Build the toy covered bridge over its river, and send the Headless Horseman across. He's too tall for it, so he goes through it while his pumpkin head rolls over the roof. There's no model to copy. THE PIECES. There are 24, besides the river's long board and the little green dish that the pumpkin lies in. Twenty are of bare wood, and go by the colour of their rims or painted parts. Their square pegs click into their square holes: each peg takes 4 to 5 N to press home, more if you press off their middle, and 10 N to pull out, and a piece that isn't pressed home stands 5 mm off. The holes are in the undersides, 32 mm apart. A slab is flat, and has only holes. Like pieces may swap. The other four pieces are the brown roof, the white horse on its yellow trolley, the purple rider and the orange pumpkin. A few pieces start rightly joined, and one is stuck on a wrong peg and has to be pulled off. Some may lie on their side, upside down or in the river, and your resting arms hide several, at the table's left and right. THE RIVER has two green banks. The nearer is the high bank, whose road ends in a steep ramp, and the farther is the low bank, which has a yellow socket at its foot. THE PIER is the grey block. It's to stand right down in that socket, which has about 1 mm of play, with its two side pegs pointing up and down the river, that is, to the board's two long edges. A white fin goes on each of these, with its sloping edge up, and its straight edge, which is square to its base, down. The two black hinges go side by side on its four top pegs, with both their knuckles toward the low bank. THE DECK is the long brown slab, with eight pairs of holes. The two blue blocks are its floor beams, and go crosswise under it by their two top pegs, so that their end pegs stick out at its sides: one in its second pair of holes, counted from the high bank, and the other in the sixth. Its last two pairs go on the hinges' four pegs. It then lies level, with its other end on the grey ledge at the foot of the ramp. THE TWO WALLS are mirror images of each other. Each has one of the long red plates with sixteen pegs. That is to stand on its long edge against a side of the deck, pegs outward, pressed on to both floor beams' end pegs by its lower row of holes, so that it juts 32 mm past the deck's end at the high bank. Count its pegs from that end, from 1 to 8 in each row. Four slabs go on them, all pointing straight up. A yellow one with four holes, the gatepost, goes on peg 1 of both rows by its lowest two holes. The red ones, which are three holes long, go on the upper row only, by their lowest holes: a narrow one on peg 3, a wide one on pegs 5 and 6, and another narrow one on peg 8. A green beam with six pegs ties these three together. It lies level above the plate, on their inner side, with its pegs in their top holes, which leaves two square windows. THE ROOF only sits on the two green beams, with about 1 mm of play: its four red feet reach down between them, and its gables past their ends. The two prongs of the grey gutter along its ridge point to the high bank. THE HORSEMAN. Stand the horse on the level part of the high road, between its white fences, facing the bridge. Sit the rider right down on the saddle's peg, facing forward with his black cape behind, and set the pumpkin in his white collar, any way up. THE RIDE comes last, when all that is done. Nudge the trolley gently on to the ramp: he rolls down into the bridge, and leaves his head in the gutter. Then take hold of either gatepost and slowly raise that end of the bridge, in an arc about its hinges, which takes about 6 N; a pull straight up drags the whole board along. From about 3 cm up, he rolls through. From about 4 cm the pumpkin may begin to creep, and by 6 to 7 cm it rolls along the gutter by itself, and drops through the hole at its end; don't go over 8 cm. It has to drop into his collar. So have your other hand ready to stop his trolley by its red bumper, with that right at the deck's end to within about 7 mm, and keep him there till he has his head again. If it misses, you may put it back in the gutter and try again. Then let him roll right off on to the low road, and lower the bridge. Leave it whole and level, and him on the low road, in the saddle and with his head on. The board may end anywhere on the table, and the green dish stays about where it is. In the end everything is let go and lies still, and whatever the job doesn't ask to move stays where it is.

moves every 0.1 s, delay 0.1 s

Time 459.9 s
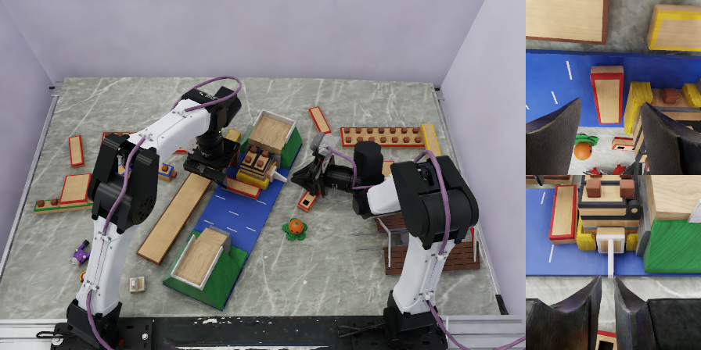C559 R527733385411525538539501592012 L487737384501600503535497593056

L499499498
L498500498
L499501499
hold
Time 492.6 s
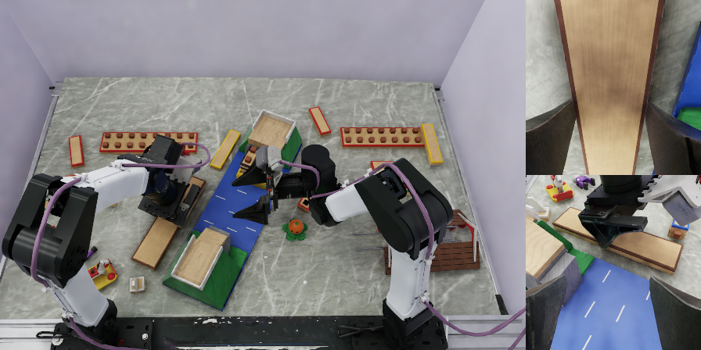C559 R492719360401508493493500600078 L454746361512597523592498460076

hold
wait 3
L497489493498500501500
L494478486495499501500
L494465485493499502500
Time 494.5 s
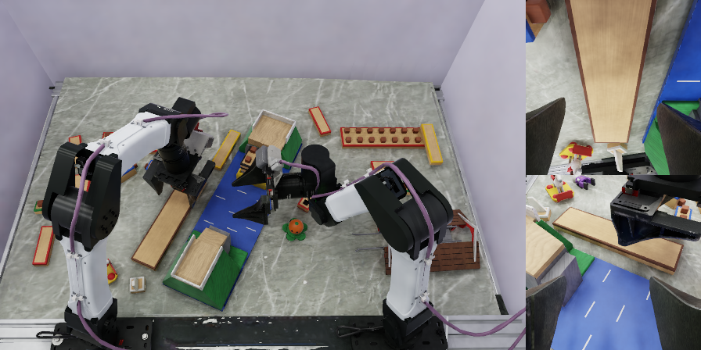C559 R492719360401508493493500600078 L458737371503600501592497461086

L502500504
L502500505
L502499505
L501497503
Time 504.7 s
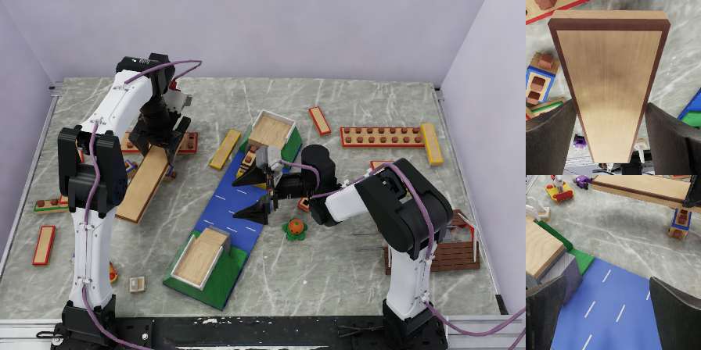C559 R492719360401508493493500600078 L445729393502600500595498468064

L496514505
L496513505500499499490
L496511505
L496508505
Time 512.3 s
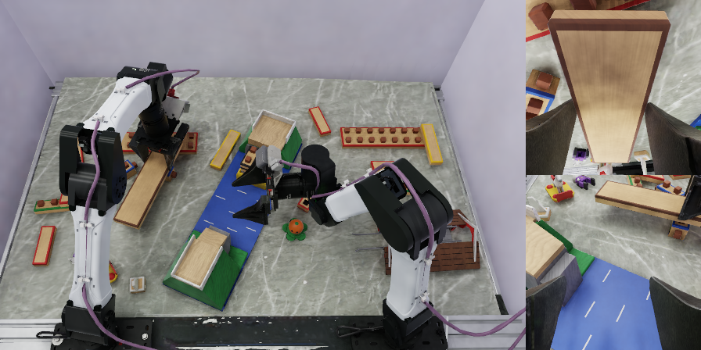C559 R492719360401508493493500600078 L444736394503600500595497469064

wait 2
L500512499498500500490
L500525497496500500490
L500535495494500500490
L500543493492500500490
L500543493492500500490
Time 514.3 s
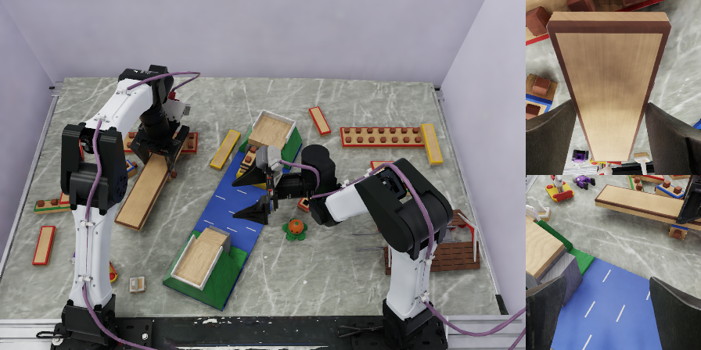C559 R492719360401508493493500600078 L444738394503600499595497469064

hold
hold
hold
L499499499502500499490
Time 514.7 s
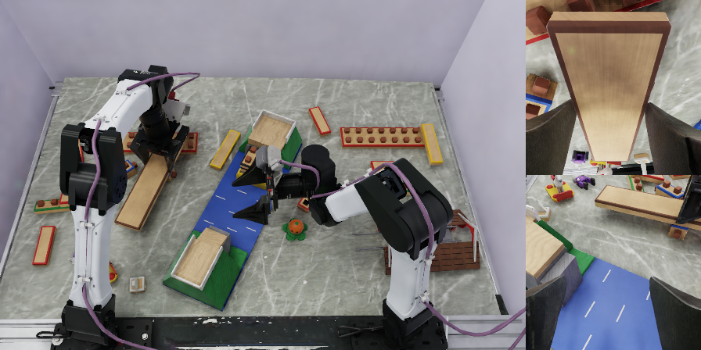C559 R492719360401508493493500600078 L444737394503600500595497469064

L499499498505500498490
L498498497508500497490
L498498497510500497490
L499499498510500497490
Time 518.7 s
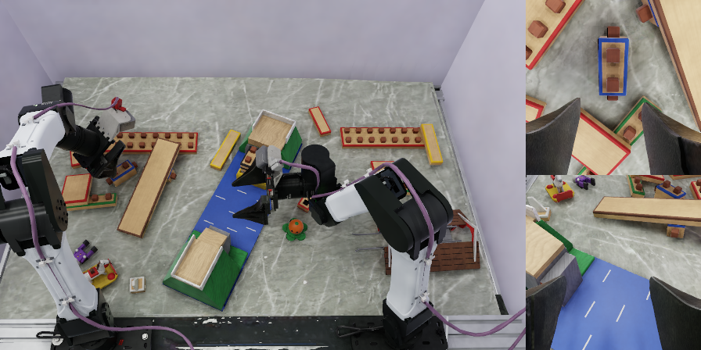C559 R492719360401508493493500600078 L415731389536588531567499425057

L504501500501502498500
L504500500501502498500
L504500500
L504499500
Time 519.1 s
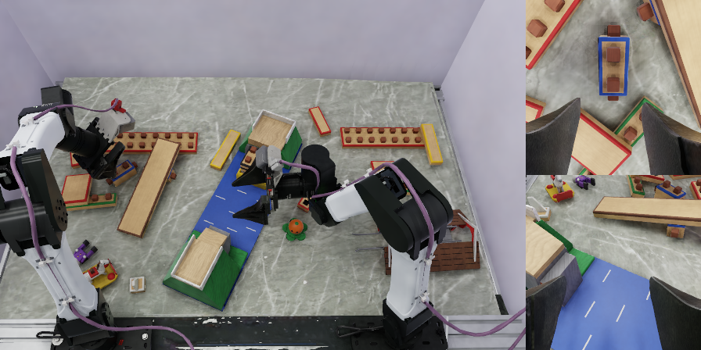C559 R492719360401508493493500600078 L415731389537588531566499425057

L504500500
L503500500
hold
hold
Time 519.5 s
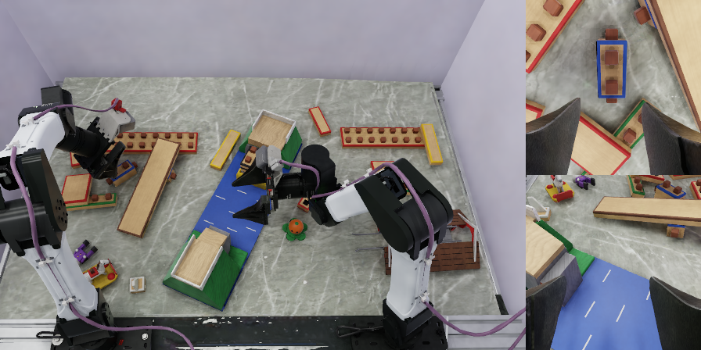C559 R492719360401508493493500600078 L416731389538587531565498424057

hold
hold
L502507500
L503512502
L504518503
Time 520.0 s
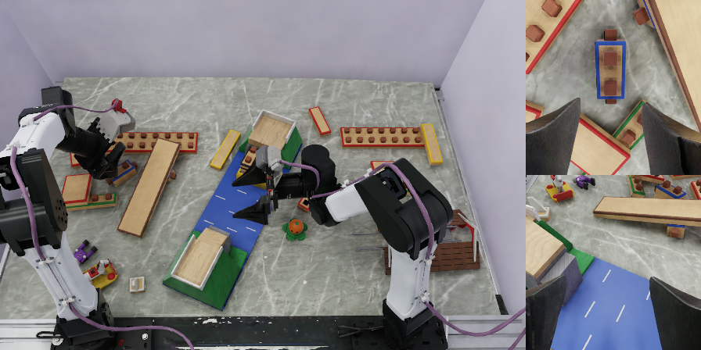C559 R492719360401508493493500600078 L416732388539587531565498424057

L503520505
L503517505
L504519505
L505521504
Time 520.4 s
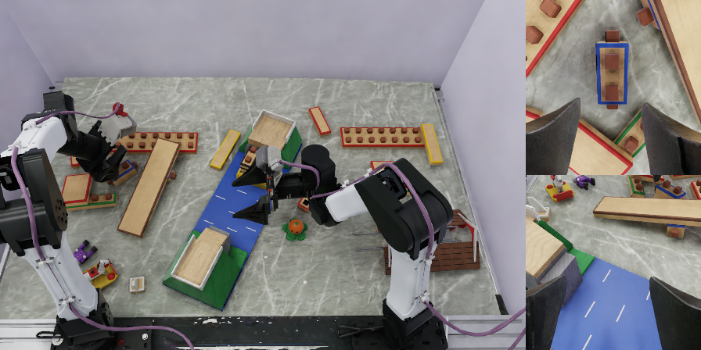C559 R492719360401508493493500600078 L416734389538586534565501424057

L506524503498499499500
L506522501497499499500
L506520501497499499500
L506518503497499499500
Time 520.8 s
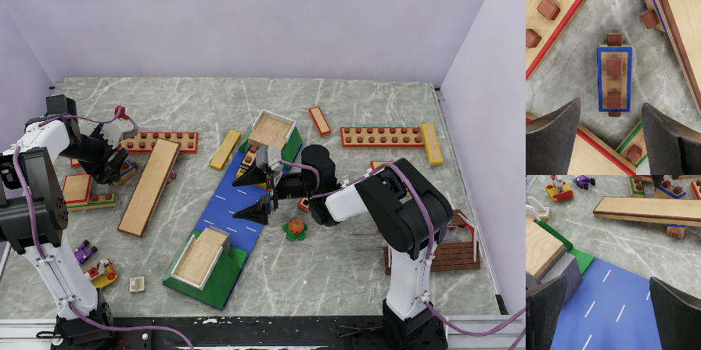C559 R492719360401508493493500600078 L416737390538586535565502424057

L507520502497499499500
L508522501496499499500
L507520500496498499500
L506517500496498499500
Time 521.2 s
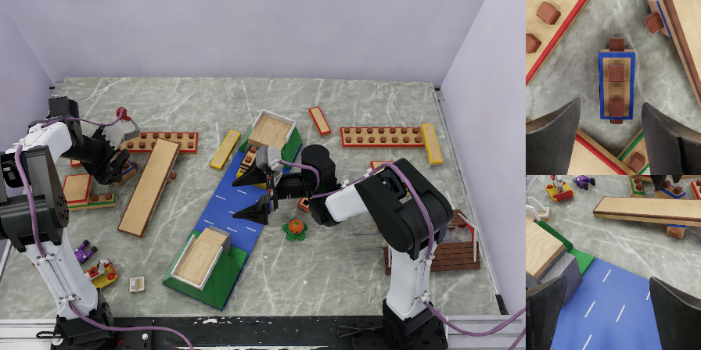C559 R492719360401508493493500600078 L417740391538586535565502424057

L505514500496498499500
L505513499496499499500
L505513498495499499500
L505513498495499499500
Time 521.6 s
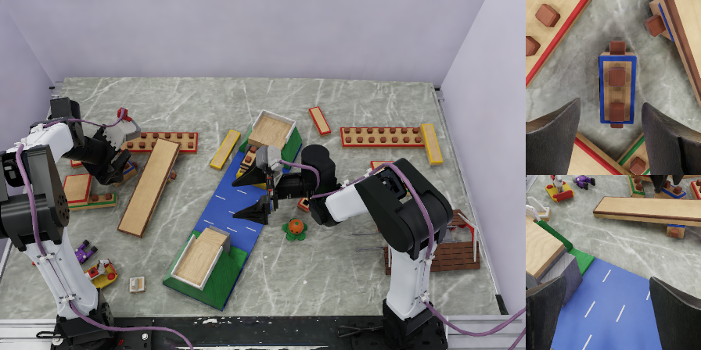C559 R492719360401508493493500600078 L417740391538586535565502424057

L504511498496499499500
L502505500
hold
L499498502
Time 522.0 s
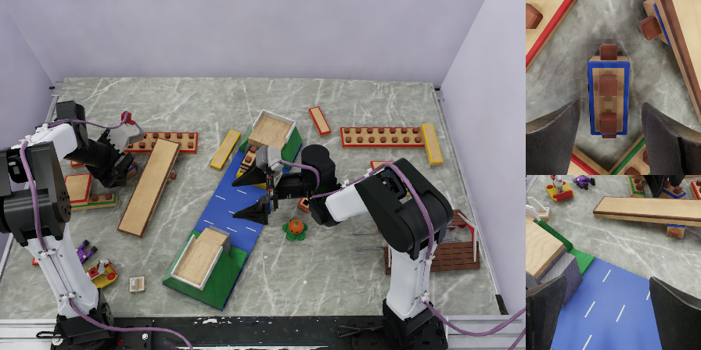C559 R492719360401508493493500600078 L419744390539586532566498425057

L498498502
L498498502
L498498502
L498498502
L499498502
L499498502
L499498502
L499498502
L499498501
hold
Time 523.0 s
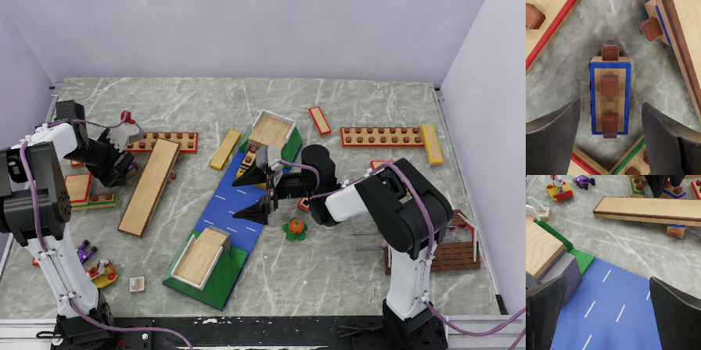C559 R492719360401508493493500600078 L418743391539586532566498425057

hold
hold
L499500500500500501460
L499500500500500500460
L500500500500500500460
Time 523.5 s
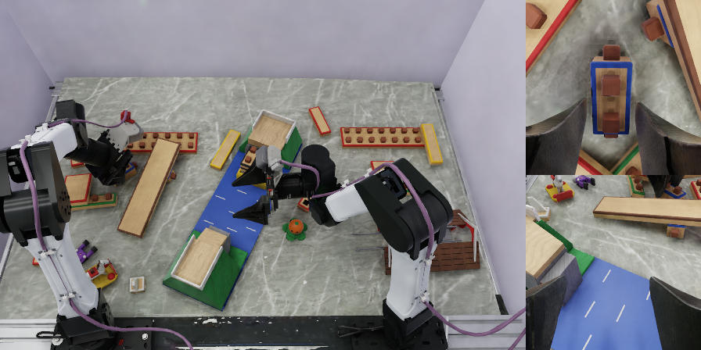C559 R492719360401508493493500600078 L418743391538587532566499425031

L500499500500500500469
L500499500500500500469
L500499500500500500469
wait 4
L502488493497501499490
L504476487495501499490
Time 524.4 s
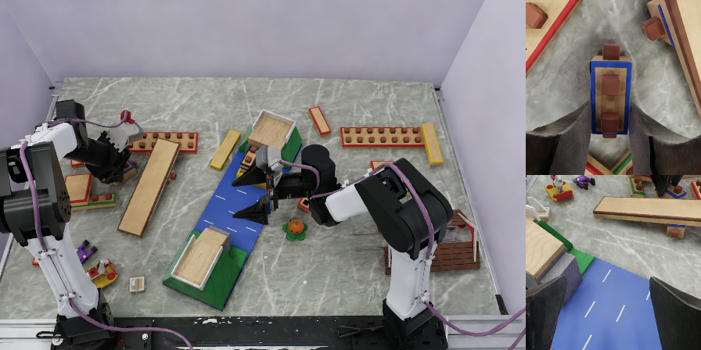C559 R492719360401508493493500600078 L418743391538587532566498425032

L508458478495505499490
L511443471496508499490
L516433464498513499490
L521431460500516499490
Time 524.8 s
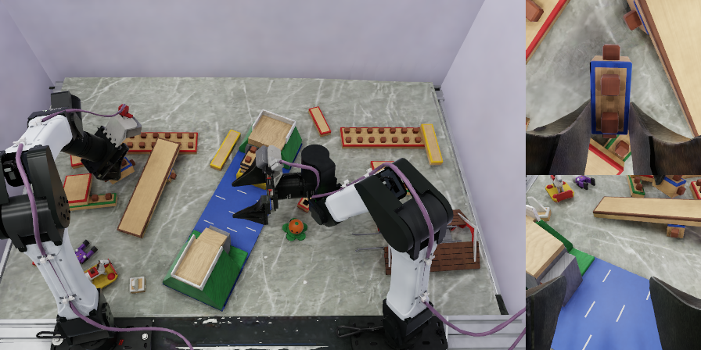C559 R492719360401508493493500600078 L419730386539588528563496423032

L527441451500520499490
L532452444499523498490
L534469442499524497490
L534482444500524497490
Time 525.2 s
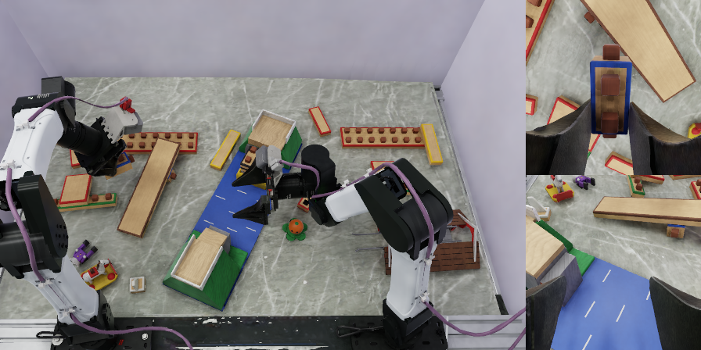C559 R492719360401508493493500600078 L426712375542588524548501412032

L529495450499521497490
L528509452499520497490
L528517456500520496490
L526520460500518496490
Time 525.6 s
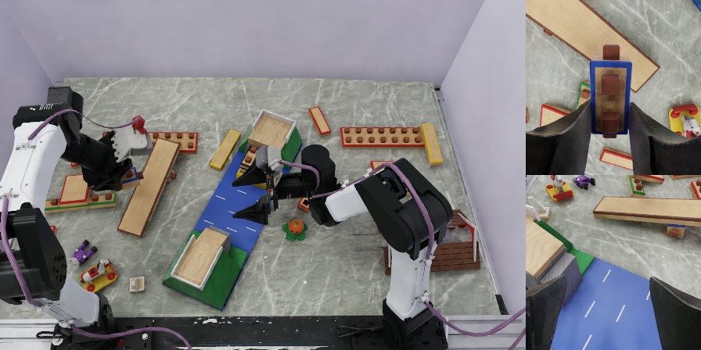C559 R492719360401508493493500600078 L434711362545588516531502405032

L525525467502516496490
L522530474504514496490
L521535476504513496490
L519538479504511496490
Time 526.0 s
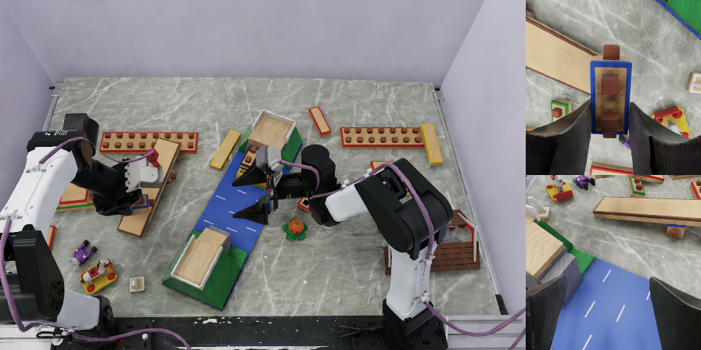C559 R492719360401508493493500600078 L440720352548587509517501401032

L517537484504510496490
L515535487504508496490
L513528491503507496490
L511523492502505496490
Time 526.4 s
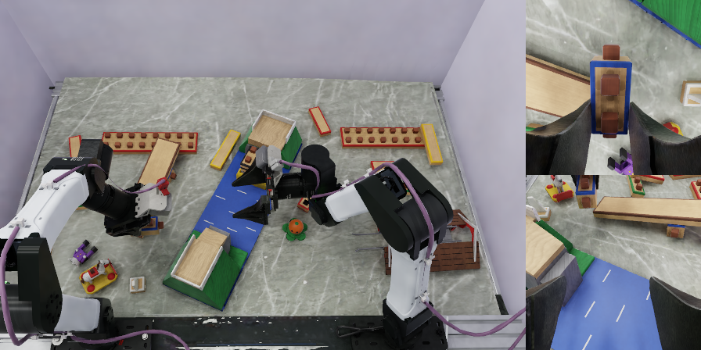C559 R492719360401508493493500600078 L443731347549587506510502400032

L509518492501504496490
L508518490499503496490
L507517488497503496490
L507515488497502496490
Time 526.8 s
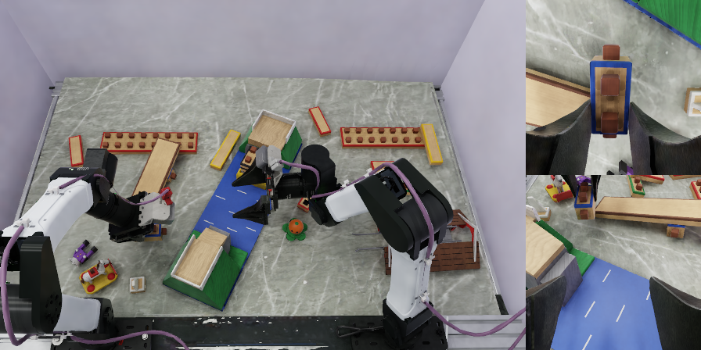C559 R492719360401508493493500600078 L443734346549587507508504400032

L507515487496502496490
L507516486495502496490
L508516486495502496490
L508517485495502496490
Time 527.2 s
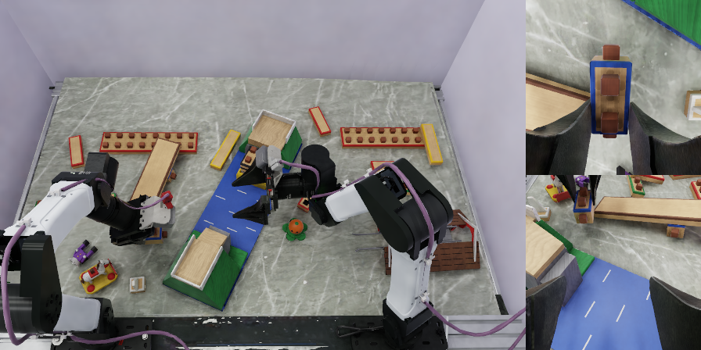C559 R492719360401508493493500600078 L444737345549587506508503400032

L507514486495502496490
L507511488495502496490
L506508490496502496490
L506507490496502496490
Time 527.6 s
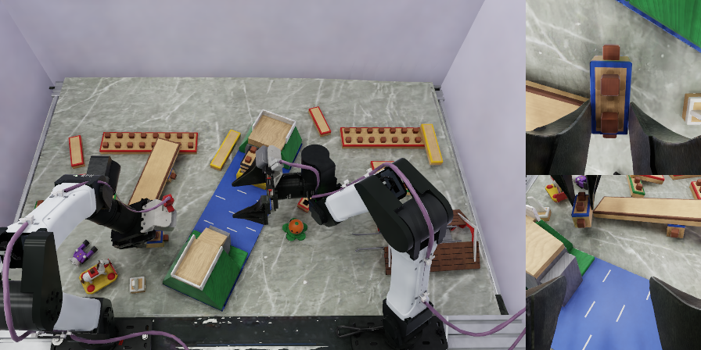C559 R492719360401508493493500600078 L444739344549587505507502400032

L506506490497502496490
L506506490496502496490
L505506490497501497490
L504505492497501498490
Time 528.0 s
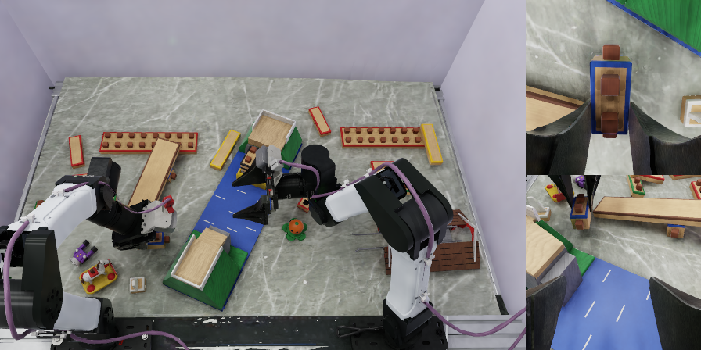C559 R492719360401508493493500600078 L445740343551586503506500400032

L502502495
hold
hold
hold
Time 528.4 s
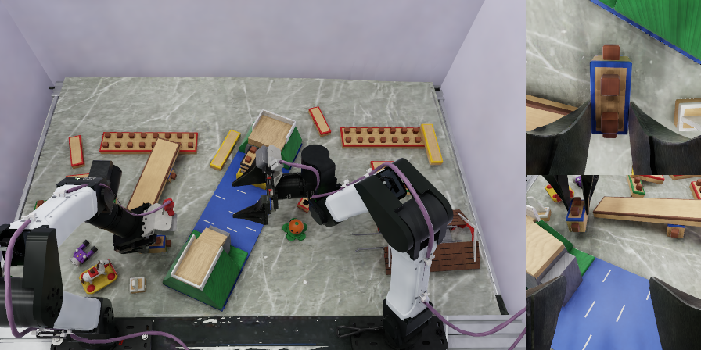C559 R492719360401508493493500600078 L445740342552585502505499400032

hold
L500505500
L500510501501500501490
L499511501
L499510501
L499506503
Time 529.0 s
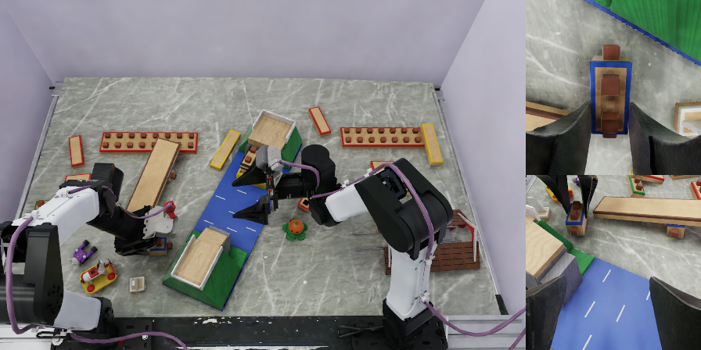C559 R492719360401508493493500600078 L446743341553585501505498400032

L498503504
L498502502501499501515
L498502501500499501515
L498502501500499501515
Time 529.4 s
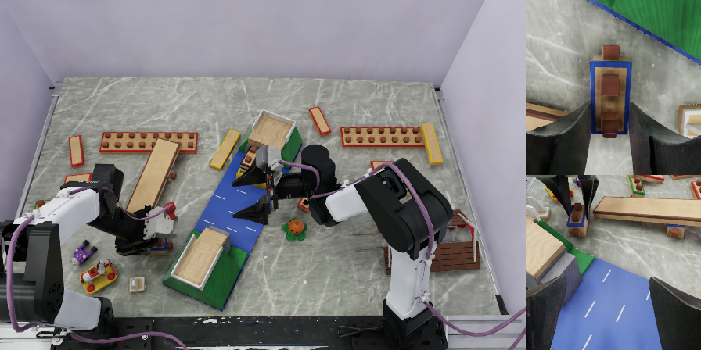C559 R492719360401508493493500600078 L446743342553585502505499400044

L498502501
L498501501
L498501500
L498501499
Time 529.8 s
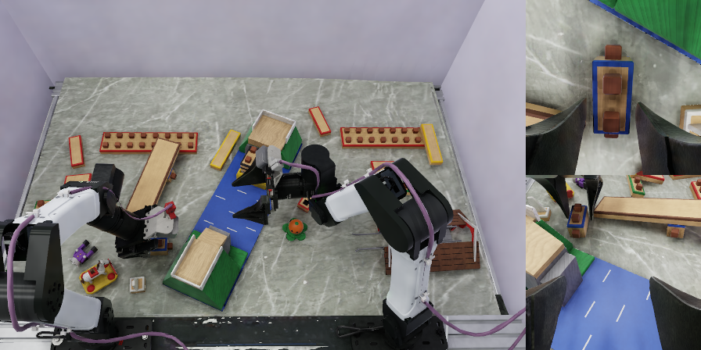C559 R492719360401508493493500600078 L446743342553585502505500400046

L497496496498500501500
L495490493497500501500
L493483493
L492476495
L491469500
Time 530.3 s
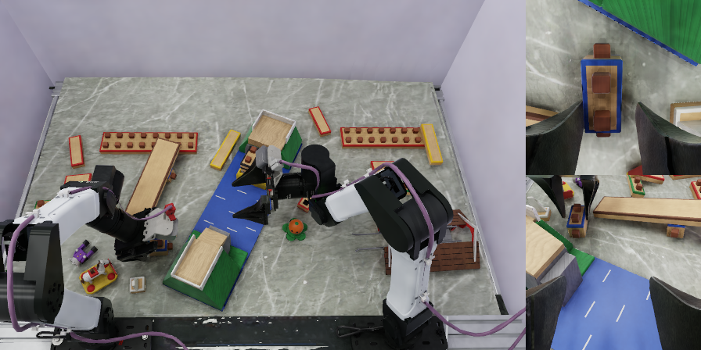C559 R492719360401508493493500600078 L445742339552585498505495400046

L490466501501501501500
L488463501501499501500
L487461501500498502500
L488467508498491505500
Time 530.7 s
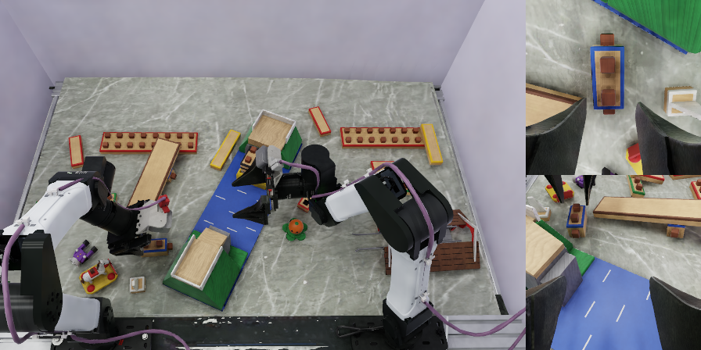C559 R492719360401508493493500600078 L443733341553585500506496400046

L489474516496486507500
L491485522493480509500
L492493526490476511500
L495497527490474511540
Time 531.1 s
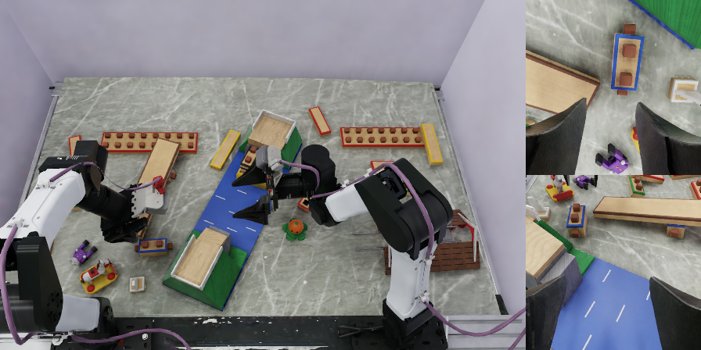C559 R492719360401508493493500600078 L441728346547588503520492402046

L496497529491473512540
L495496532494472511528
L495495534495472511500
L495496535496471511500
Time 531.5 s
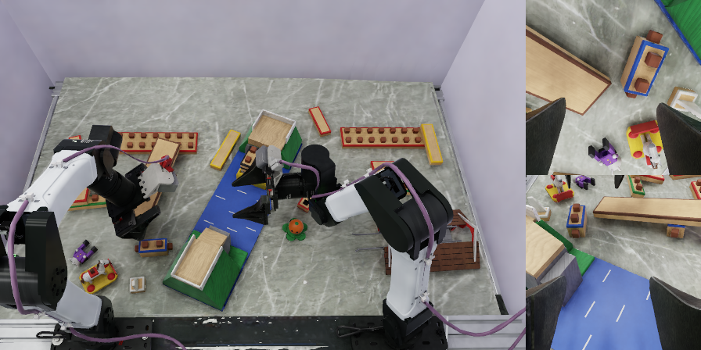C559 R492719360401508493493500600078 L440729353538592503543485411086

L496496535497471511500
L497495535499471511500
L496495535500470510500
L496495536501470510500
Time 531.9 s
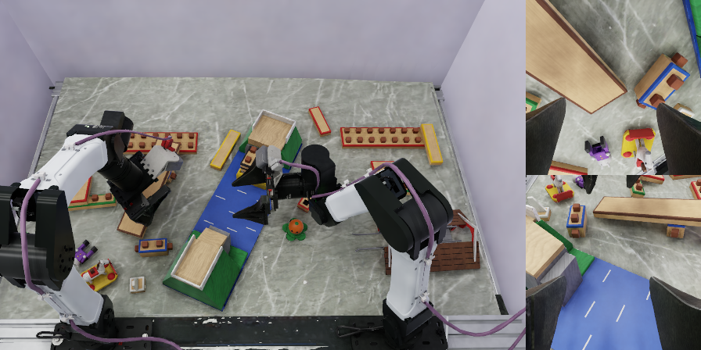C559 R492719360401508493493500600078 L440730361528596505564485425086

L496495537502470509500
L496495537503470509500
L497494537504470509500
L497493536505472508500
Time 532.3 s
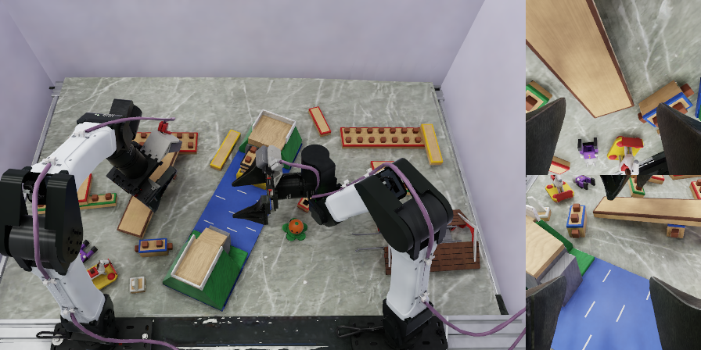C559 R492719360401508493493500600078 L440731368519598509583489445086

L497493535506476507500
L497493531507480506500
L497493525507485504500
L498495521506489504500
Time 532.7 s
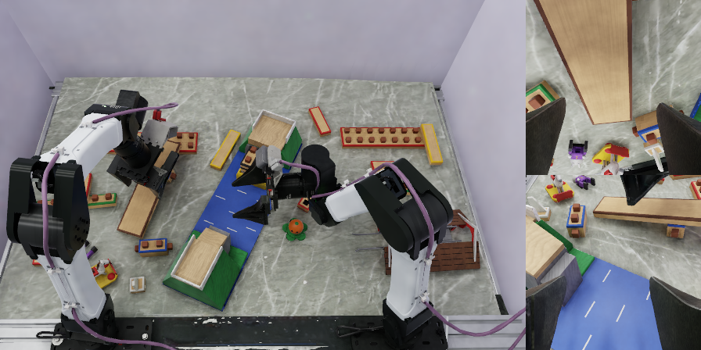C559 R492719360401508493493500600078 L439731374512598513592494461086

L499497519505493503500
L499500518505494503500
L499501518505496503500
L499501517505496503500
